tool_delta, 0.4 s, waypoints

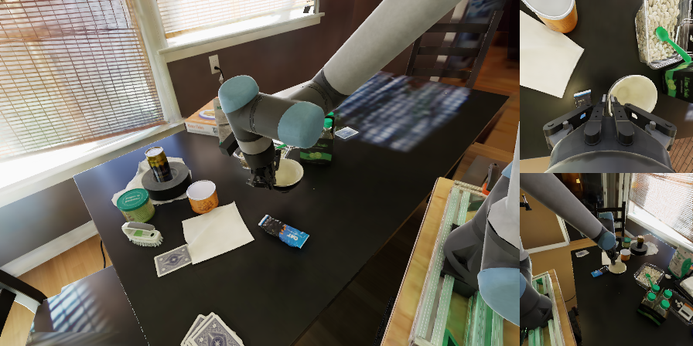R -2 441 521, 17 96 22, 57 -28 77, 8. Camera 555, -4 62 79, 100 7 0

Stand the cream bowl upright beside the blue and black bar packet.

R430499534500500501493
